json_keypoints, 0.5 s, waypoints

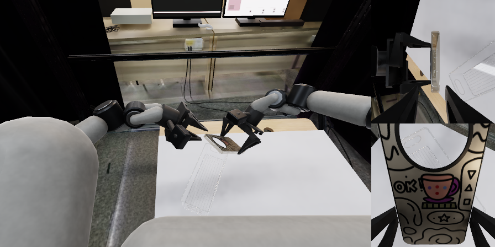R 439 -93 188, -37 53 -77, 82 57 0, 79. L 413 12 268, -2 -84 -55, -37 51 -77, 30. Base. Camera 64 59 665, 70 0 -72, 0 -100 0
{"right": {"points": [482.8, -156.3, 279.7, 397.9, -121.5, 187.9, 479.5, -65.0, 187.5]}, "left": {"points": [415.7, 113.0, 333.2, 403.4, 25.4, 248.3, 422.0, -0.5, 287.2]}, "base": [0.0, 0.0, 0.000]}

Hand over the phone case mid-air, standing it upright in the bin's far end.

{"right": {"points": [482.8, -156.3, 279.7, 401.1, -119.3, 187.8, 476.3, -67.2, 187.5]}, "left": {"points": [416.9, 96.7, 323.5, 404.9, 8.5, 239.2, 423.3, -16.9, 277.9]}, "base": [-0.2, -0.2, 0.000]}
